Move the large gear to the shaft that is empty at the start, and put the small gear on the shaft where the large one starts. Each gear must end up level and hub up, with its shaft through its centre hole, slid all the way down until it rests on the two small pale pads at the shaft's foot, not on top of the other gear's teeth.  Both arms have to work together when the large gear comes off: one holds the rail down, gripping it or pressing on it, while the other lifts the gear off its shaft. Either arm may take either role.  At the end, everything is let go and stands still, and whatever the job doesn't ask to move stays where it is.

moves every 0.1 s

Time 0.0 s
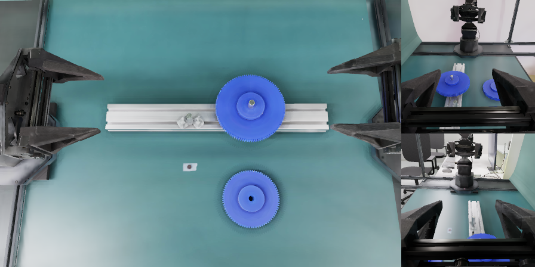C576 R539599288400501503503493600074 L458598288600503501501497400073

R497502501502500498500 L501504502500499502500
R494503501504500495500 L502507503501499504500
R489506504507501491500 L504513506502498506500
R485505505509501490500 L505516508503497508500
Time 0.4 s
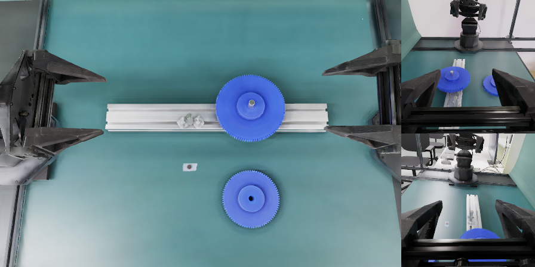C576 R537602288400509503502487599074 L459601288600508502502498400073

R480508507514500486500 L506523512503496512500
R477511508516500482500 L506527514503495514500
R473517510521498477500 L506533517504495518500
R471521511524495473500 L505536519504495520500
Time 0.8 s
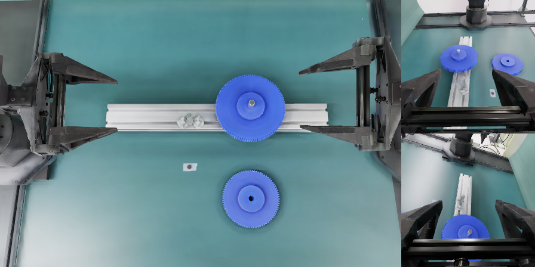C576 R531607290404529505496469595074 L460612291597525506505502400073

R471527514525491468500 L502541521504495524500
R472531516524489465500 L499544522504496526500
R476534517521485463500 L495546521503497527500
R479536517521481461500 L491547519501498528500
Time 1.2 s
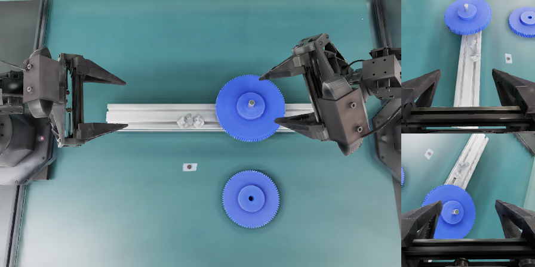C576 R521623296429570508456448573074 L458632298581558512507510401073

R486535517517478461500 L487545515498500527500
R490533517514477462500 L485540513496500526500
R495527515509477466500 L484534508495500523500
R498523515506478469500 L484530506495501521500
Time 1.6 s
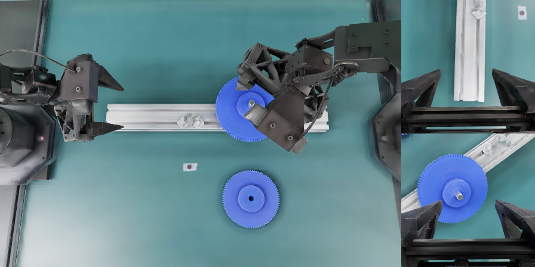C576 R519637301468594506416469545074 L451648301557582508503508400073

R500516513503480475500 L486523504495502517500
R501512511501483479500 L488518503495502514500
R501507508499487484500 L491511503496501510500
R501503507498490488500 L494508501496501507500
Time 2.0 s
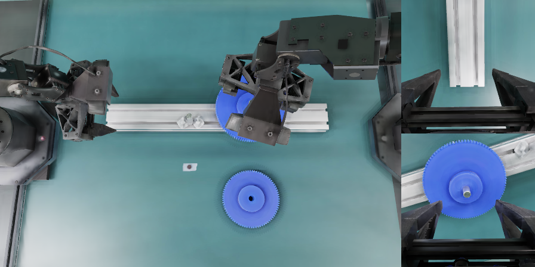C576 R519644304492600503404491527074 L446655301543590502499503400073

R500499505498492492500 L497504502497500505500
R500496505499494494500 L498502501497500504500
R499494503499497498500 L501498503
R499493502 L502497503
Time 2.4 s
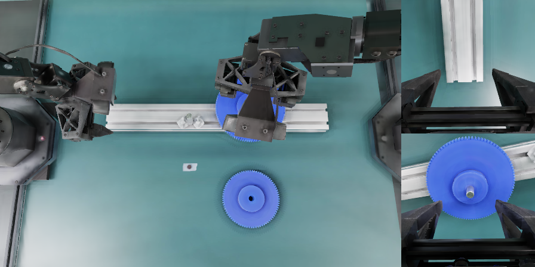C576 R520646305502600500402502519074 L444657301536593498498499400073

R498491503 L504496503
R498490502 L504495503
R498491502 L504495503
R497490501 L504495503
R498491502 L504495503
R498491502 L504495503
R498491501 L504495503
R498491501 L504495503
R498491502 L504495503
R498491502 L504495503
R498491502 L504495503
R498491502 L504495503
R498491502 L503496502
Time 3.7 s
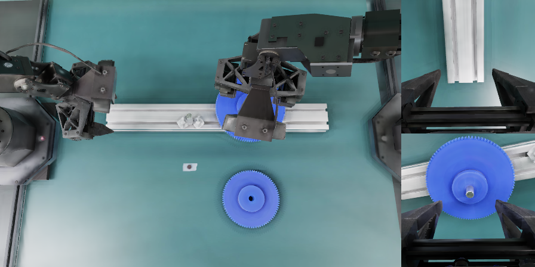C576 R520646305502600500402502519074 L444657301536593498499499400073

R498490501 L502497501
R499491501 L501498501
R498491502 L502498501
R498491502 L502498501
R498491501 L502498501
R498491501 L501498501
R498491501 L502498501
R498491502 L501498501
R498491501 L502498501
R498491501 L501498501
R499493500 L501502501
R500496499 L500505501
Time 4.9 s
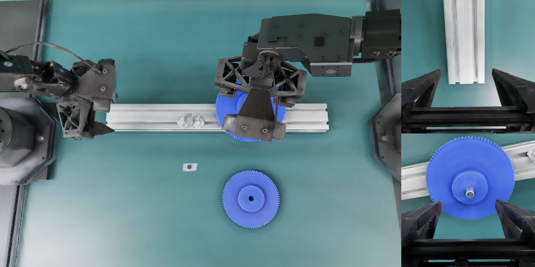C576 R520646305502600500402502519074 L445657302537593498498499400073

R499498498 L500507501
R501500496 L498509501
R502502496 L496511500
R503503495 L495511499
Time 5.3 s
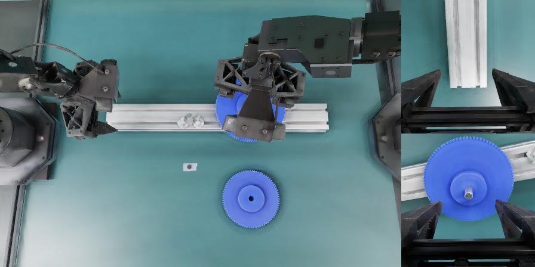C576 R520647305501600501402501519074 L446658302538592499498499400073

R503503495 L495511499
R503504494 L495512499
R503504493 L494512498
R503505494 L495512498
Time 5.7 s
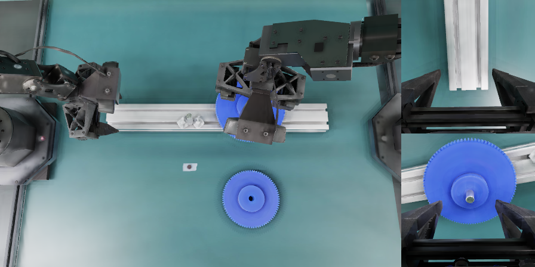C576 R520649304501600501402500519074 L446661302539592499498499400073

R502506494 L495512498
R502505495 L495511498
R501505495 L494512498
R502506496 L495512498
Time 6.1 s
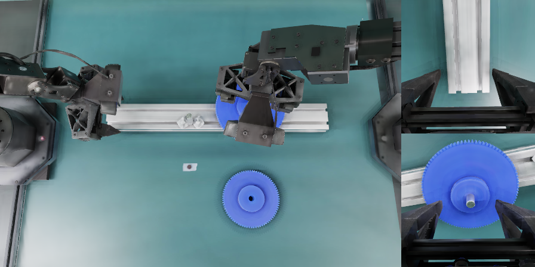C576 R520652304500600501402500519074 L446663302539592499498499400073

R502506496 L495511498
R501506496 L495511498
R502506496 L494512498
R502506495 L493512497
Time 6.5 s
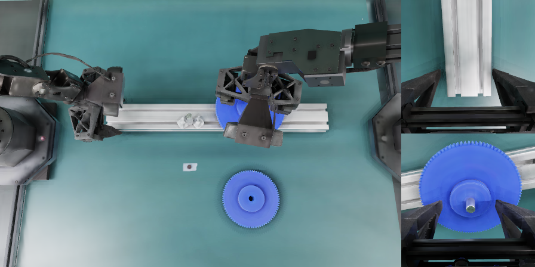C576 R520655304500600501402500519074 L446666302539592499498499400073

R502506496 L494509497
R502506495 L494506498
R502505496 L494505498
R502506496 L493504497
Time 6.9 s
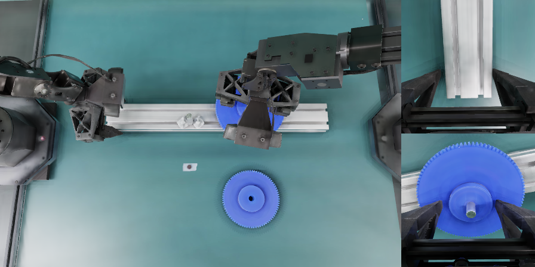C576 R520657304500600501402500519074 L446667302539592499499499400073

R501506496 L494504498
R501505496 L494504497
R500500500 L500500500500500500500
hold
R500498500
R501498499
R501498499
R500496499
R501496499
R501496499
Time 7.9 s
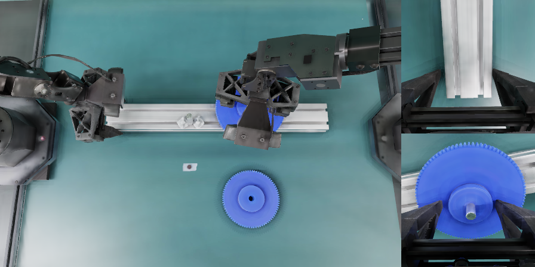C576 R520658304500600501402500519074 L446667302539592499499499400073

R501495499500500500460 L500500499500500500460
R501496499500500500460 L499500500500500500460
R501496499500500500460 L500500501500500500460
R502496499500500500460 L499500501500500500460
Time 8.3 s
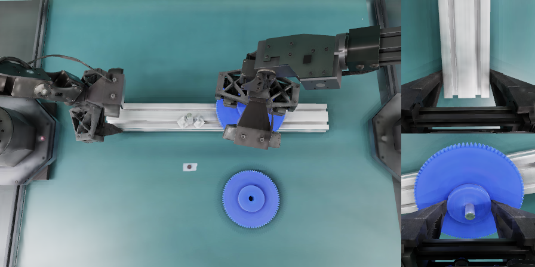C576 R520658304500600501402500519059 L446667302539592498499499400060

R502496499500500500460 L499501500500500500460
R502496499500500500460
R502496499 L498502501
R502496499 L499502501
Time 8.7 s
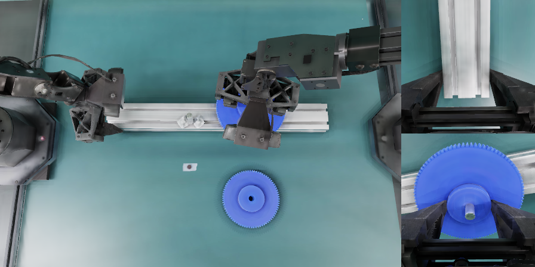C576 R520658304500600501402500519059 L446667302539592498498498400060

R499491499 L499503501
R496486499500500502490 L499504501
R495478499 L499503501
R494471500 L498504500
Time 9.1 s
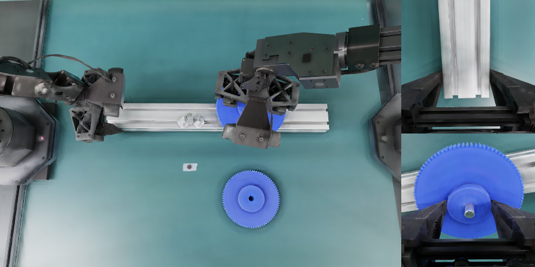C576 R520656304502600500402502518059 L446667302539592498498498400060

R500500500500500500490 L500500500
R500500500 L500500500
hold
R500495500
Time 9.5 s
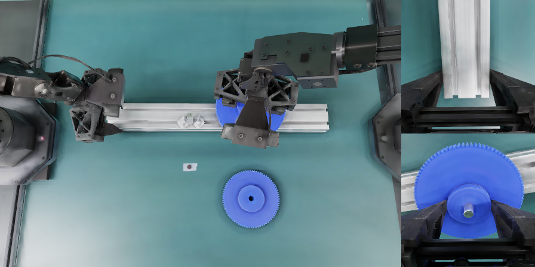C576 R520657304502600500402502518059 L446667302539592498498499400060

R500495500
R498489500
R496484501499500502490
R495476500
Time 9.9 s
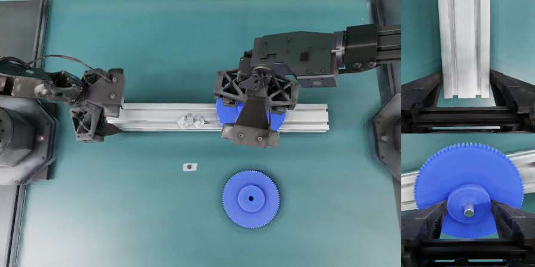C576 R520656304503600500402503518059 L446667302539592498498499400060

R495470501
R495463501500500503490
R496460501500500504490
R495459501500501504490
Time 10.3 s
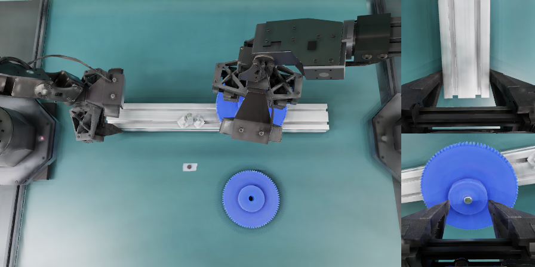C576 R519647304503600499402503518043 L446667302539592498498499400060

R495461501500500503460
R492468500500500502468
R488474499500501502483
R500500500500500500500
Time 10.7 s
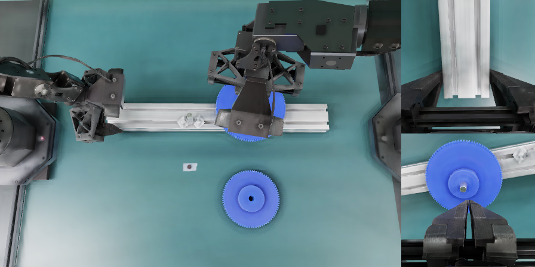C576 R517639304502600499402502518000 L446667302539592498498499400060

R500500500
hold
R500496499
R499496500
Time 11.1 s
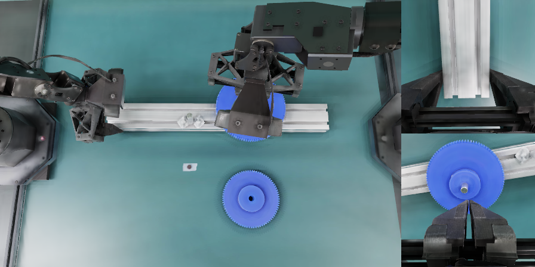C576 R517639304503600499402503518000 L446667302539592498498499400060

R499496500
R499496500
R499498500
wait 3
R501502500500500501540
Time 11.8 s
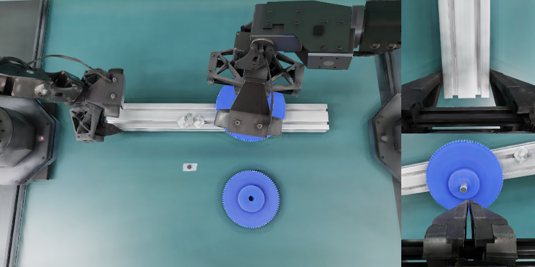C576 R517639304503600499402503518005 L446667302539592498498499400060

R502504500500500501540
R503506499501500501540
R505507499501500501540
R505507499500500501530
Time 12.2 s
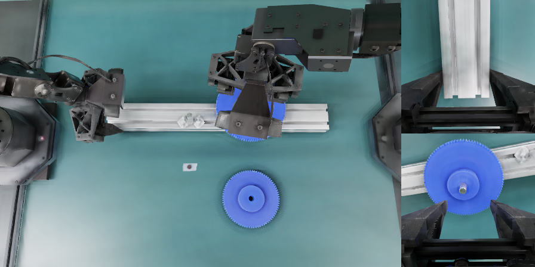C576 R517641304502600500402502518065 L446667302539592498498499400060

R505506498500500501514
R505506498
R506507498
R506506498
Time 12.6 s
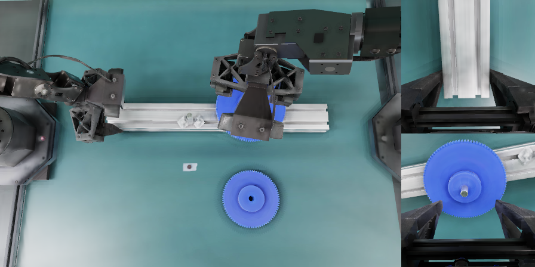C576 R518644304501600500402501518073 L446667302539592498498499400060

R506506497
R506507497501500501500
R505506497
R505507498
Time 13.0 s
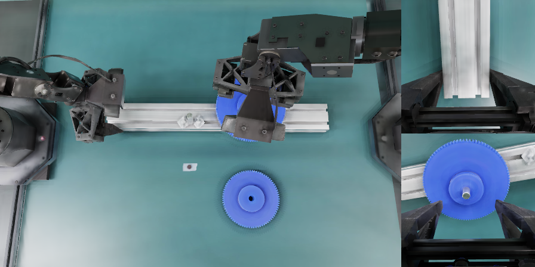C576 R519646304500600501402500518073 L446667302539592498498499400060

R505507498
R505507497
R504507497
R504509497
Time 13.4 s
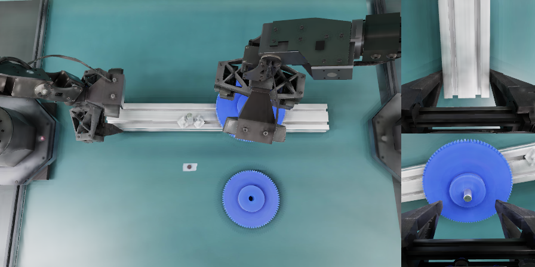C576 R519648304500600501402500518073 L446667302539592498498499400060

R504509496
R503509497
R503511497
R504512497
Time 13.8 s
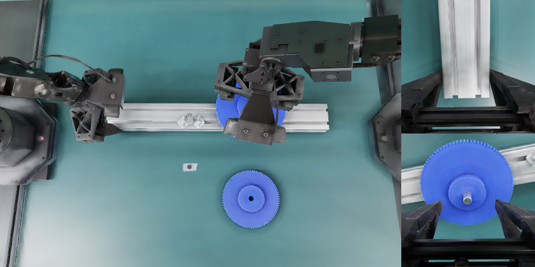C576 R519650304499600501402499518073 L446667302539592498498499400060

R504512497
R504513497
R503512496
R504513496
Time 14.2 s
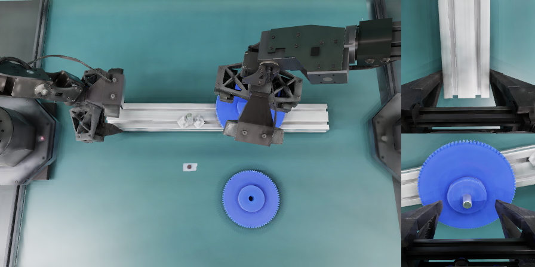C576 R519652304499600501402499518073 L446667302539592498498499400060

R504513497
R504512497
R504512496
R505514496
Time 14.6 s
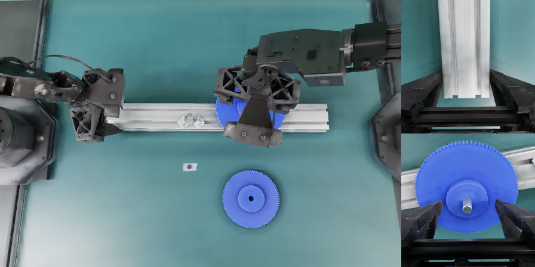C576 R519655304499600501402499518073 L446667302539592498498499400060

R504512497
R504512497
R504512497
R504512497
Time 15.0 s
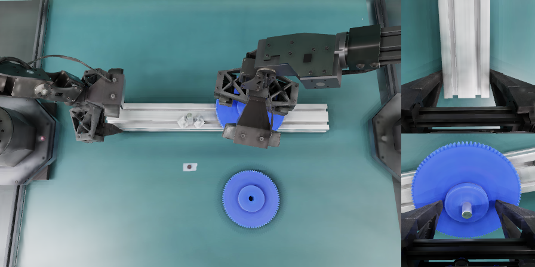C576 R519658304499600501402499518073 L446667302539592498498499400060

R505512496
R500500500500500500500
hold
R500499500
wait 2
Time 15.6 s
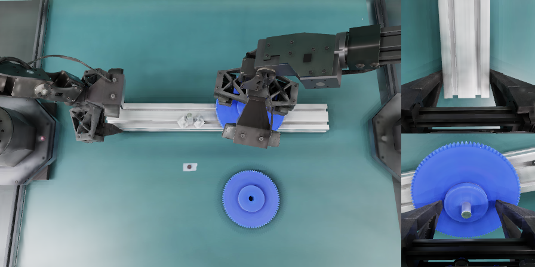C576 R519657305499600501402498518074 L446667302539592498498499400060

hold
hold
R501500499500499501495
R503501499500500500495
R503501499500500500460
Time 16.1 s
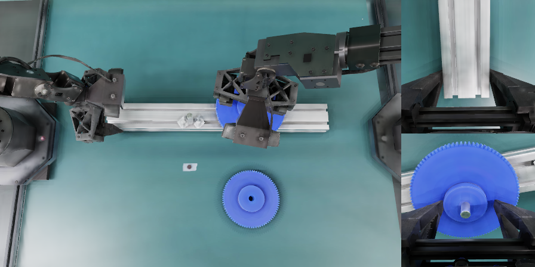C576 R519657304499600501402499518064 L446667302539592498498499400060

R505501499500500499460
R501500500500500501460
R500500499500500501460
R501500499500500501460
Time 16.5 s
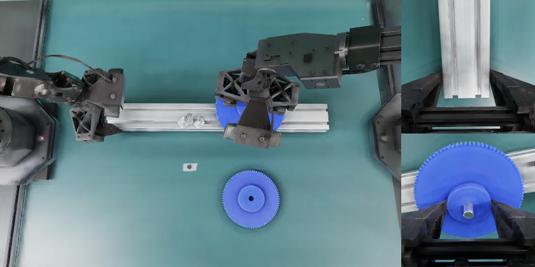C576 R520658304500600501402499518059 L446667302539592498498499400060

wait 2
R500496500
R498493500500500502490
R498490500
R497486500
R496482500
R496481501
R496480501501500503490
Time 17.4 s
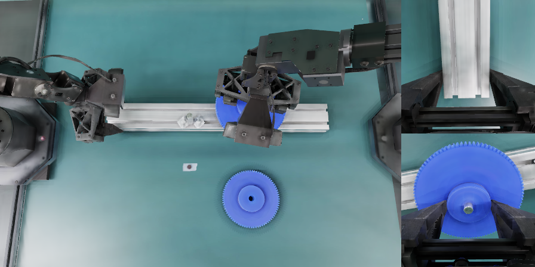C576 R520655304500600501402499518059 L446667302539592498498499400060

R497480501
R496480500
R496480501
R497480500
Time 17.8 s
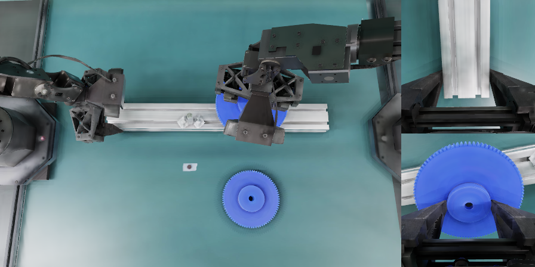C576 R520651304499600501402499518059 L446667302539592498498499400060

R497480500
R497480500
R496480500
R496480500
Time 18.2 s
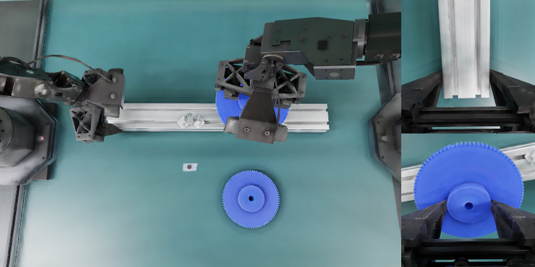C576 R520647304499600501402499518059 L446667302539592498498499400060

R497480500
R497484500
R497488501
R497491501
